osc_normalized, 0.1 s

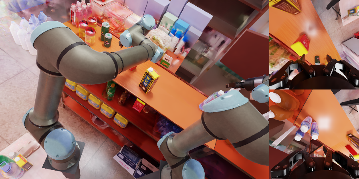R 535 -554 1101, 48 13 -87, -27 96 0, 63. L 690 147 1027, 36 22 -91, -50 87 1, 87. Camera -169 152 1730, 59 -12 -79, 15 -95 26

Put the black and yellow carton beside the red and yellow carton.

[0.000, 0.001, 0.002, 0.000, 0.000, 0.000, -0.43, -0.088, -0.156, 0.023, -0.031, 0.035, 0.064, -1.00]
